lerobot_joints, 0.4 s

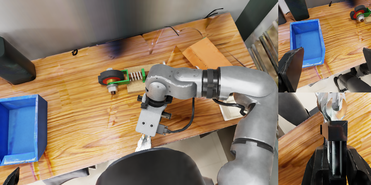R joints -80 -51 76 -13 14 6 75, 196 -48 67, -32 18 -93, 54 84 -2, 20. L joints 41 64 106 -35 -63 85 -59, 156 284 236, 75 -31 -58, -34 -94 6, 80. Camera 87 15 698, 30 -8 -95, -27 -96 0
{"right_j1.pos": -80.2, "right_j2.pos": -51.2, "right_j3.pos": 76.4, "right_j4.pos": -13.0, "right_j5.pos": 14.3, "right_j6.pos": 6.4, "right_j7.pos": 75.2, "right_grip.pos": 25, "left_j1.pos": 40.7, "left_j2.pos": 63.8, "left_j3.pos": 105.9, "left_j4.pos": -35.5, "left_j5.pos": -62.8, "left_j6.pos": 85.2, "left_j7.pos": -58.9, "left_grip.pos": 100}

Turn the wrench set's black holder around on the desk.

{"right_j1.pos": -83.7, "right_j2.pos": -44.0, "right_j3.pos": 78.0, "right_j4.pos": -3.4, "right_j5.pos": 11.7, "right_j6.pos": -10.3, "right_j7.pos": 80.3, "right_grip.pos": 0, "left_j1.pos": 40.7, "left_j2.pos": 63.8, "left_j3.pos": 105.9, "left_j4.pos": -35.5, "left_j5.pos": -62.8, "left_j6.pos": 85.2, "left_j7.pos": -58.9, "left_grip.pos": 100}
